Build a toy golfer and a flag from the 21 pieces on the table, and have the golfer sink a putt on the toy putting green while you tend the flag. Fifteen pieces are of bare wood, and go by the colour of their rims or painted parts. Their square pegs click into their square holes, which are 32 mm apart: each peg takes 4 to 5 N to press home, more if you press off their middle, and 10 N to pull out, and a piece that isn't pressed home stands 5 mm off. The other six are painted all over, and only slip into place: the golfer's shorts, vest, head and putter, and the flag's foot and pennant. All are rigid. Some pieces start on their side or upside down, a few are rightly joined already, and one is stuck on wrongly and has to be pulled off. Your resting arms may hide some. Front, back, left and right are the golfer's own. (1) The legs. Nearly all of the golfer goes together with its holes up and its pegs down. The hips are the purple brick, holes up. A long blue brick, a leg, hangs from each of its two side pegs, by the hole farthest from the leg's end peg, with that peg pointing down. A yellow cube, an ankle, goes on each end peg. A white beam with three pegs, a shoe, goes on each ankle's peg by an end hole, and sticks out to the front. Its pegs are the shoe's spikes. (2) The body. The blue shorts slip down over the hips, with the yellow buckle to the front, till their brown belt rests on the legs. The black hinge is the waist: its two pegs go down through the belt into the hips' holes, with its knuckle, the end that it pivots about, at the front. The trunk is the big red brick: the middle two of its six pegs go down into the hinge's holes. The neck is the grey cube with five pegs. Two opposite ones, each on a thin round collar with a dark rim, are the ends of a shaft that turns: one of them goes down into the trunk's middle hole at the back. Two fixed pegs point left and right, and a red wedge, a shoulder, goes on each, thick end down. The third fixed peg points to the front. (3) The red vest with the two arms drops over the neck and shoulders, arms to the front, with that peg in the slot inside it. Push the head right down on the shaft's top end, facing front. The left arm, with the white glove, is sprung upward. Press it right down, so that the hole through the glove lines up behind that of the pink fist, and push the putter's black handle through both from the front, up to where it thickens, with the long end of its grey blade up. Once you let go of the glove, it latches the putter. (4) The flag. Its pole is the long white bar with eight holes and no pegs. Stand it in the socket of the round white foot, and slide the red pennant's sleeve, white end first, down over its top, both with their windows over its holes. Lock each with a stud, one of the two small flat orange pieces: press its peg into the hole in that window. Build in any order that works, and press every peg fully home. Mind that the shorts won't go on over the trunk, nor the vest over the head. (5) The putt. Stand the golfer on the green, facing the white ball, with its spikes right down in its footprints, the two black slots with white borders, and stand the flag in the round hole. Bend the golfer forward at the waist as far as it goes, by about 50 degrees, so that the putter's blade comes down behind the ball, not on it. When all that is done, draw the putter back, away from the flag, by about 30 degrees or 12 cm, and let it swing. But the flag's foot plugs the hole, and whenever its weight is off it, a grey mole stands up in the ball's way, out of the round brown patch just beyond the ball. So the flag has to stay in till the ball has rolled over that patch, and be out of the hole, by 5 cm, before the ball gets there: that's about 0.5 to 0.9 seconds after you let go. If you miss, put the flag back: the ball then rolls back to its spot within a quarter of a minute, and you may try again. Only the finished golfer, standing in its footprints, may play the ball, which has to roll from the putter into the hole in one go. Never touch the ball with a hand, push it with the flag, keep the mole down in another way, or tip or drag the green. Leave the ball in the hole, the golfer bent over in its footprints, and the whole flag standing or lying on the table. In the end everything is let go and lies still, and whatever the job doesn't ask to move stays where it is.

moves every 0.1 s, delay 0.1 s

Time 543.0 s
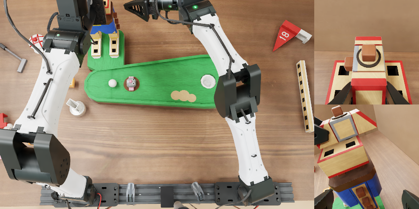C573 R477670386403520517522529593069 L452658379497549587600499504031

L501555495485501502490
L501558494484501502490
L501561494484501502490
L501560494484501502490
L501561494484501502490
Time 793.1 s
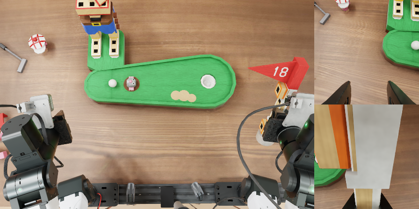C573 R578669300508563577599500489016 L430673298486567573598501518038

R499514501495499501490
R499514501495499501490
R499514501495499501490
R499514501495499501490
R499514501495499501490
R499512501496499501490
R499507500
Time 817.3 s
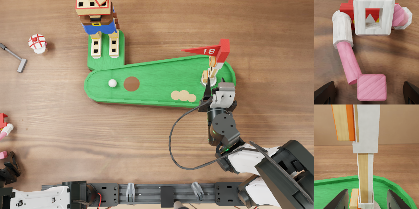C573 R543691330503511599600501497039 L369723275477554581596499528071

L498499499
hold
hold
hold
L499499500500500501460
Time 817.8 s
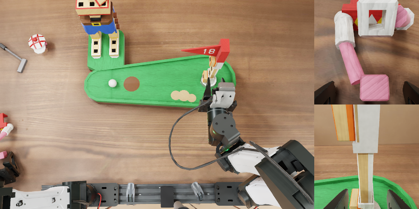C573 R543691330503511599600501497039 L369723275477554581596499528071

L499499500500500501460
L499500500500500501464
L500500500500500501478
L500500500500500501478
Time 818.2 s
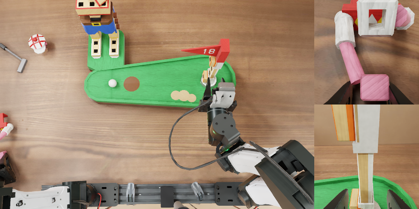C573 R543691330503511599600501497039 L369723275477554581596499528036

L500500500500500501478
R494499501499500494510 L495485500500500503490
R489497501499500489510 L491471500499500505490
R487495502499501487505 L487461500499500508490
R491497499498503483511 L490453506500502508490
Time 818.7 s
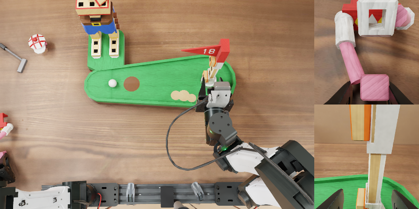C573 R540690330501513599600496500049 L369720275477555580596499528035

R493500495497504480511 L499451511502503505490
R497500495498504482506 L502460511502503503490
R499499495498504483511 L503460513502503503490
R499500494498504483510 L506458515502503502490
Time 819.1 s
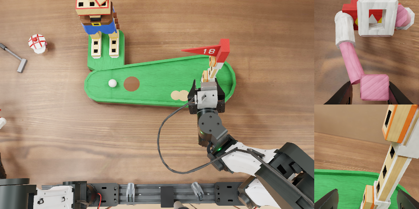C573 R536691329503516599597477501065 L369708278479555581597502524035

R497499493498504482505 L509453518502504502490
R500498496499504486500 L503463513503502503490
R501497496499504486500 L504464514503503503490
R500497495499504486500 L509463516503504500490
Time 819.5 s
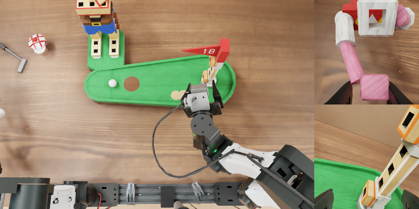C573 R534692327506519598593463502069 L373698282483555582598502519035

R497497493499503484500 L512455520503505501490
R500496495499503487500 L505460515503503503490
R500496495499503487500 L508463517503504503490
R498494496500503487500 L513465521502505500490
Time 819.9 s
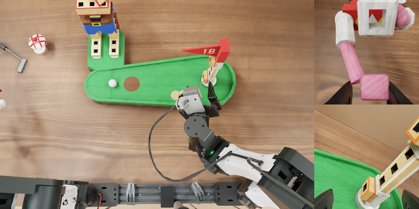C573 R532692325507520598587452503069 L376689287488554583599502514035

R494494496500502486500 L517461526502507501490
R498495497500502488500 L511467519503504502490
R493499501498501490500 L512469520503505501490
R487501506497499491500 L516470523502506499490
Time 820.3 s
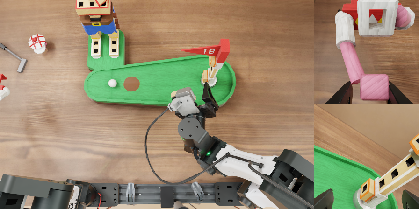C573 R529690324509520598581441505069 L382680295495554584600502505035

R479500509497497493500 L520466529503508500490
R484504507497498493500 L514471521503505501490
R481503512496497497500 L515472522503505500490
R477500518496496500500 L517472525502506498490
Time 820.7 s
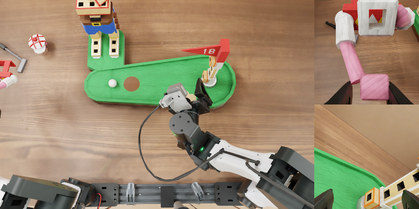C573 R523688327508522597578438508069 L387673303503554584600502495035

R471495524496495504500 L521468530502508498490
R479499518496496504500 L514474521502505498490
R479500519496495505500 L513478522501505497490
R475500522495494505500 L515480525500506496490
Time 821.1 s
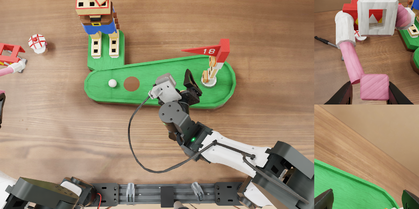C573 R514685332501524597580442514069 L393666311511553584599501486035

R468497526495493506500 L519477531500508496490
R476499519496494505500 L513482522501505497490
R477499519496494505500 L512480521501505497490
R475500521494494505500 L515477524501506497490
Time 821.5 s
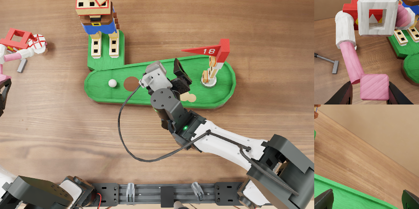C573 R505681338492527596582448521069 L399661320520554582597500476035

R470496526494493507500 L519471530501508498490
R476498520496494506500 L515476522501505498490
R476498521495493507500 L514477522501505498490
R474499522493493506500 L516476524500506498490
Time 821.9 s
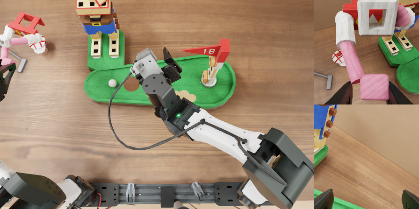C573 R496677345484530594584454529069 L404654328528553580594500467035

R470495527493492507500 L519473529501508498490
R476497521495494507500 L514478522501506498490
R476497521494493507500 L514478521501506498490
R474498522493492507500 L516476524501506498490
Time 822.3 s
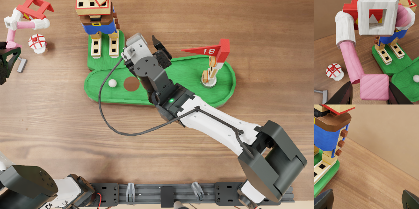C573 R488672351475533591585462537069 L410647336536554576591499458035

R470493527493491509500 L520472529502508498490
R478498520494493507500 L514480520501505498490
R478497520493492507500 L514482519501505498490
R476496521491490508500 L516482521500507498490
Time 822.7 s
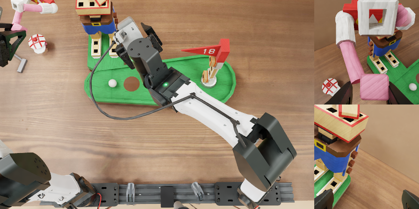C573 R480666358465535587584471545069 L415641344542553574587499451035

R473491525491489510500 L519480526501508498490
R473487524491488511500 L521488529502510498490
R472486523490487512500 L523496530502510498490
R475490519490488510500 L521499526502510498490
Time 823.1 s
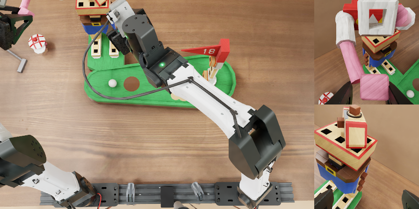C573 R473659364454537581582482555069 L421638353549553569582499443035

R479492515490489510500 L519505523502509498490
R482496512491489509500 L516506519503508498490
R485497511491490508500 L515506517503507499490
R488501511492492506500 L513504515503507499490
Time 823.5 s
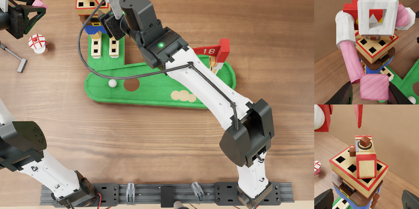C573 R467651368442536573577495564069 L427642360555553564577498436035

R491506510493494505500 L510501512504505499490
R494512508495496503500 L507501508504504499490
R497517506495498500500 L507502505503503498490
R499519507496499499500 L507507502501503498490
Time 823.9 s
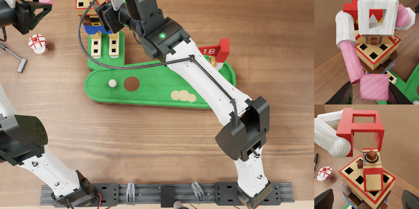C573 R464647369435535567572502569069 L429643364556552564575501433035

R499518508497500499500 L508509501500503497490
R500517508497500499500 L507507500501503498490
R500517508497500499500 L507505500501503498490
R500517508497500499500 L507502499502503498490
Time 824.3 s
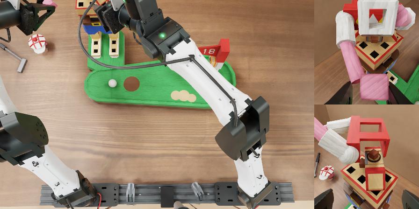C573 R464647369434536567572502570069 L429648365557553562574499433035

R500517508497501499500 L507499499502503498490
R500517509497501498500 L507498497502502498490
R501517509497501498500 L506495497502502498490
R501517509498501498500 L506495496501502498490
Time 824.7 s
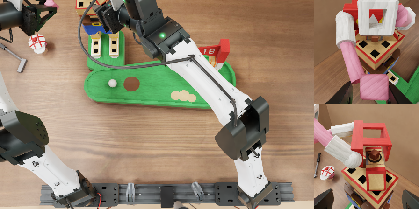C573 R464647369434536566572503570069 L430649366558553562573499432035

R501518508498501498500 L506492496502502498490
R501518508497501498500 L506491496502502498490
R501518508497501498500 L506491496502502498490
R501518508497501498500 L506491497502502498490
R501518508497501498500 L506491497502502498490
R501518508498501498500 L506491497503502498490
R501518508498501498500 L505491497503502498490
R501518508497501498500 L505491497502502498490
R501518508497501498500 L505491497502502498490
R501518508497501498500 L505491497503502499490
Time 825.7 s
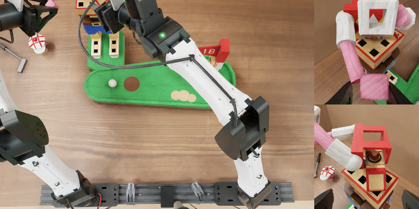C573 R464647369434536566572503570069 L430650365558553562573498432035

R501518508498501498500 L505491498503502499490
R501518508498501498500 L505491498503502499490
R501518508497501498500 L505491498503502498490
R501518508497501498500 L505491498503502498490
R501518508497501498500 L505491498503502498490
R501518508498501498500 L505491498503502499490
R501518508498501498500 L505491498503501499490
R501518508497501498500 L504491498503501499490
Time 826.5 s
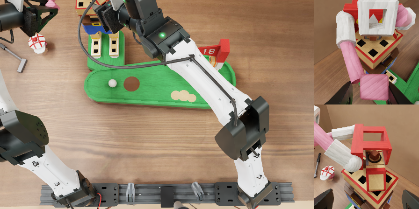C573 R464647369434536566572503570069 L430649366559553562573499432035

R501518508497501498500 L504492497
R501518508498501498500 L504493496
R501518509497501498500 L504493496
R501523510497501498500 L504493496
R501527511496501497500 L504493496
R501530512496501497500 L504493496
R501529512496501497500 L504493496
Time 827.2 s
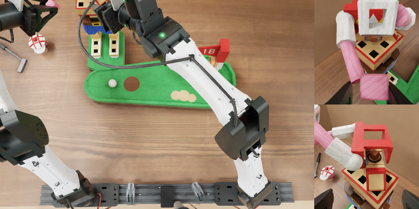C573 R464648369434536566572503570069 L430649366559552562573499432035

R501520509497501498500 L504493496
R501510506499501499500 L504492496
R502509506 L503492497
R502510506 L502494498
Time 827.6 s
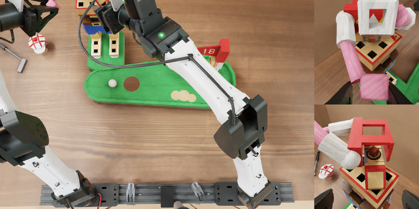C573 R464649369435537566572503569069 L431648365559551562572499431035

R502510506 L501497499
R502510506 L501498499
R502510506 L501498499
R502510506 L501498499
R501510505 L501498499
R501510505 L501498499
R501510504 L501498499
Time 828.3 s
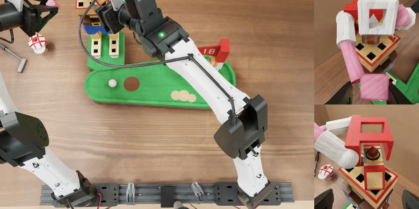C573 R464649370435537566572503569069 L431648365560551562572500431035

R500510504
R500510504
R500510504
R500510504
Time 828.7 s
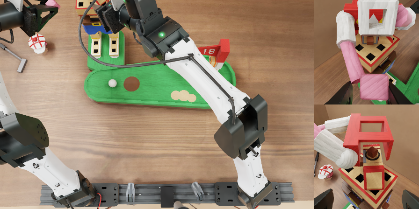C573 R464649370435537566572503569069 L431647365560551562572500431035

R500510504
R500509503
R500505502
hold
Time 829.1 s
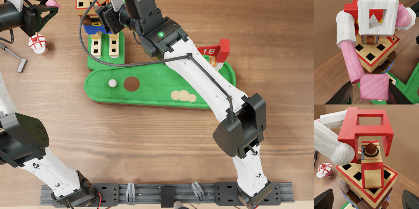C573 R464652370435538566572503569069 L431647365560551562572500431035

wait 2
L499503501
L499506503499500501490
L498508503
L497510504
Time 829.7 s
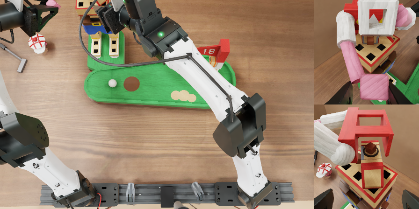C573 R464651370435538566572503569069 L431648365560551562572500431035

L497510504
L497509503
L497508503
L497507503
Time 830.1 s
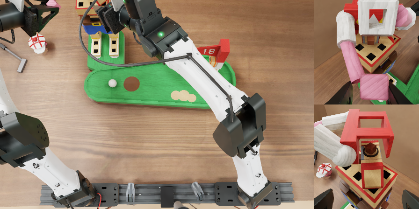C573 R464652371435538566572503569069 L431648365560551562572500431035

L497507503
L497507503
L497507503
L497508503
L497507503
L497507503
L497507503
L497507503
L497507503
L497507503
L498507503
L498505502
L499502501
hold
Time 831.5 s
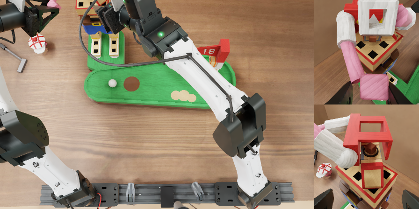C573 R464652371435538566572503569069 L431650366559551562573499431035

hold
L499504500500501501490
L499507500
L499507500
L499510500
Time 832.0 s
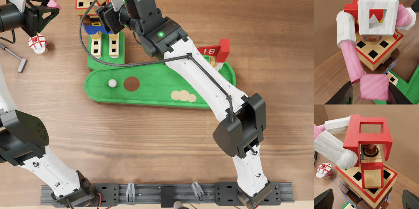C573 R464652371435538566572503569069 L431651366559552562572500431035

L499511500
L500512499
L500509498
L500507496
